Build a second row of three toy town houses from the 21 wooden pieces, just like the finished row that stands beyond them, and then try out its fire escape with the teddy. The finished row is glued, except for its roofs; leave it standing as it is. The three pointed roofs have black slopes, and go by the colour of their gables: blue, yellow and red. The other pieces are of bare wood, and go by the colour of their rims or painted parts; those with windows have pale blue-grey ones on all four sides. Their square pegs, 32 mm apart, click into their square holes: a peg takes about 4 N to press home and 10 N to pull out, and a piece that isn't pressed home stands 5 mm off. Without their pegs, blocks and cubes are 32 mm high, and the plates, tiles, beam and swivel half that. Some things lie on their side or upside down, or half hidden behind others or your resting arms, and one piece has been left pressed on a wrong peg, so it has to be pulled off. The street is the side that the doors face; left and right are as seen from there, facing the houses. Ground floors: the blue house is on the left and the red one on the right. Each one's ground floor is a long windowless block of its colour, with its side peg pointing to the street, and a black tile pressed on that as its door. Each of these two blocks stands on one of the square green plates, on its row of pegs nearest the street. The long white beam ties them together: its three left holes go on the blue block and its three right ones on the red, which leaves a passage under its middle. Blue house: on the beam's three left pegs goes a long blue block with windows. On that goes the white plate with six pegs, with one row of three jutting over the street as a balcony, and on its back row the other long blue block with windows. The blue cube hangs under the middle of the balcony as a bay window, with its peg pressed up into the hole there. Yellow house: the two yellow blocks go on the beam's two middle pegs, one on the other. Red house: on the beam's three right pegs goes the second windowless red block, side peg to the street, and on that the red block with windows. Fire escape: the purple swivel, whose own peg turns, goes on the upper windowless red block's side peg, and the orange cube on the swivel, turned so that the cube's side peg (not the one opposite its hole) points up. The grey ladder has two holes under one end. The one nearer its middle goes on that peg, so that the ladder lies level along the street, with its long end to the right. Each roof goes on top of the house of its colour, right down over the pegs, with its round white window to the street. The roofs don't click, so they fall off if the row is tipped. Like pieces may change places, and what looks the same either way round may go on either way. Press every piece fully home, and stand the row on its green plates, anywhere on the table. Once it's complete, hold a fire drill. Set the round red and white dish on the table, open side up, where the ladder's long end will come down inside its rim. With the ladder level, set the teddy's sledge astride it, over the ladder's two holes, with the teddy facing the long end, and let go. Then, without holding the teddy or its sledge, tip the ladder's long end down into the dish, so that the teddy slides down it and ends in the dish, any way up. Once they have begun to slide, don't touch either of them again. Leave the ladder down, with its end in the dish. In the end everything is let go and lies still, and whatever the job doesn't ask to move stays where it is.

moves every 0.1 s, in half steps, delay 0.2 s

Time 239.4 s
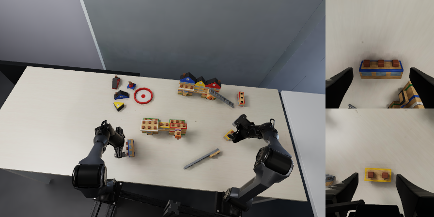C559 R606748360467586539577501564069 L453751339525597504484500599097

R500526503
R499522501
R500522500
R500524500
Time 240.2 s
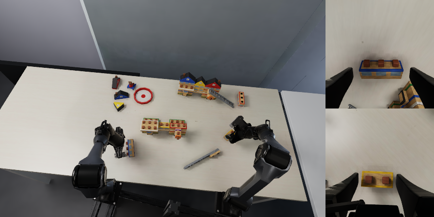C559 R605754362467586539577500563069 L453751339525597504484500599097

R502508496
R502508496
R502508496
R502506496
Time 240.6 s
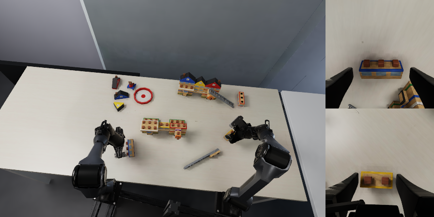C559 R605755362468586540577500563069 L453751339525597504484500599097

hold
hold
hold
hold
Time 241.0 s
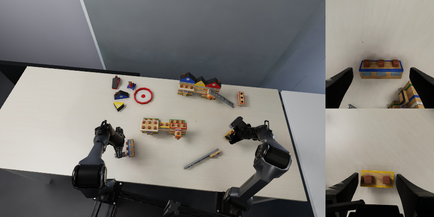C559 R605755361469586540577499563069 L453751339525597504484500599097

hold
R500500500500500500466
R500498500500500500466
R500498500500500500479
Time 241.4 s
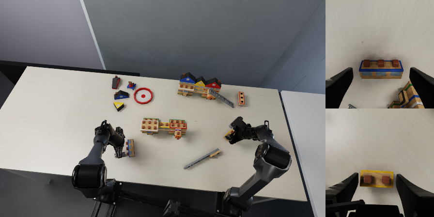C559 R605755361469586540577499563062 L453751339525597504484500599097

R500498500500500500490
R493464501504500499490
R486430502509500495490
R457402503507504493490
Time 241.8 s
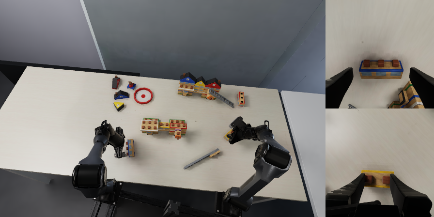C559 R605755361469586540577499563045 L453751339525597504484500599097

R431392500503504495490
R404402500496508498490
R394412501490510501490
R400428505490512501490
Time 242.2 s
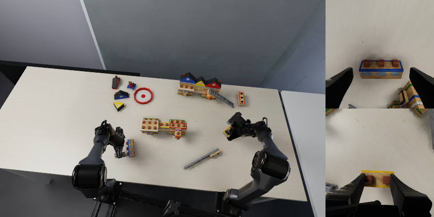C559 R595740362473586543578494562045 L453751339525597504484500599097

R413440505492514499490
R420448504492514499490
R449460503494510500490
R449462505496512498490
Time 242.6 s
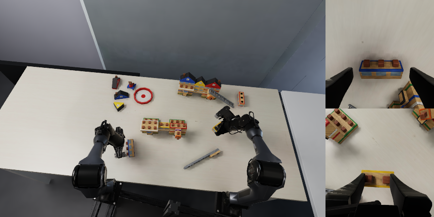C559 R580732363474589539581498559045 L453751339525597504484500599097

R442462506496512496490
R426458507496516496490
R449466505497512497490
R449470505499514499490
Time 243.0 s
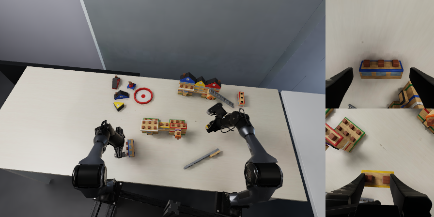C559 R568727363478591536585500553045 L453751339525597504484500599097

R442470506499518499490
R426468510497522497490
R447478507499516496490
R448482508500518497490
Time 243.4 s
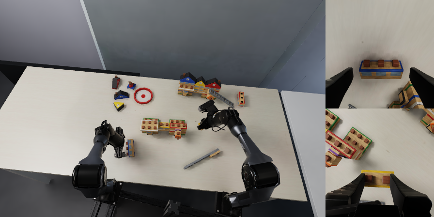C559 R559724364481591536588500547045 L453751339525597504484500599097

R441482509502520496490
R427478511503526497490
R446480508503520497490
R447482510504522499490
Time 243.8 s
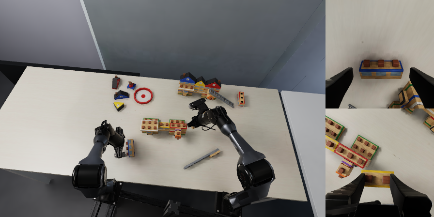C559 R546722364487592537593498538045 L453751339525597504484500599097

R443484511506526500490
R427484511507532502490
R447486510507522502490
R445488511510524502490
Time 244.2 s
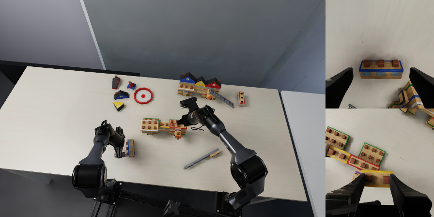C559 R535720365491591539597498526045 L453751339525597504484500599097

R440490513510528502490
R430490514511532504490
R428498513512530505490
R438504512511528504490
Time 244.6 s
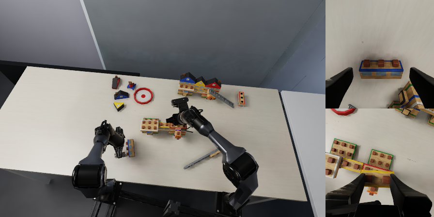C559 R526721365495590543599498515045 L453751339525597504484500599097

R450506512511524504490
R461502510510520502490
R470498511508516501490
R481500512507512499490
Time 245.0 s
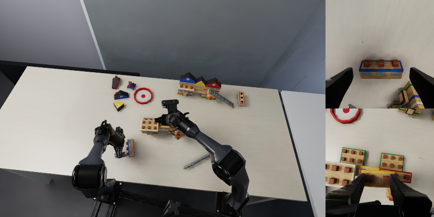C559 R514724366500588547600500501045 L453751339525597504484500599097

R490502509504508499490
R495504510504506499490
R497504508504504499490
R495502510
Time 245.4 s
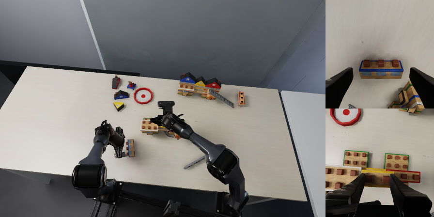C559 R511726366502588548600500497045 L453751339525597504484500599097

R494502508
R494500508
R495496510
R496492511
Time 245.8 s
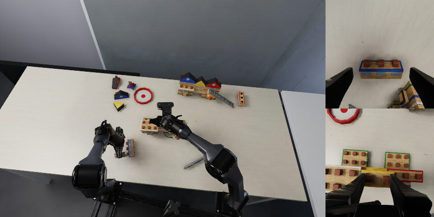C559 R510728366503588548600499496045 L453751339525597504484500599097

R499490511
R499490511
R499488511
R499488511
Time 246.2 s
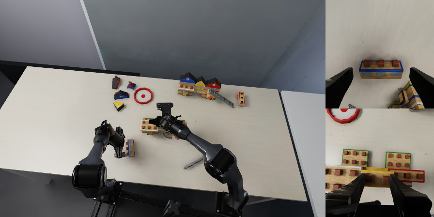C559 R510729366503588548600499495045 L453751339525597504484500599097

R499490508
R498492507
R498494504
R500494503
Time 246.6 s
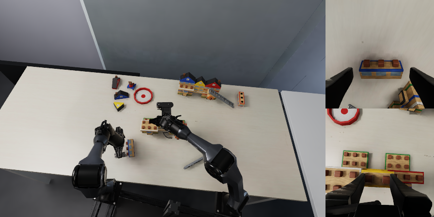C559 R510728366503587549600499495045 L453751339525597504484500599097

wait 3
R499502501
R496504501497502500490
R494506502496502501490
R494510500493500501490
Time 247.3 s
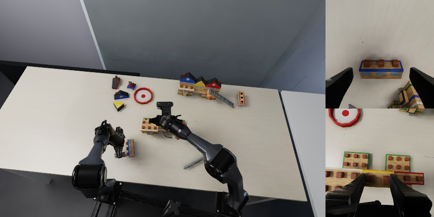C559 R509727367503586550600499495045 L453751339525597504484500599097

R500518494493502498490
R505522493493502498490
R507520493495502497490
R507516493495502497490
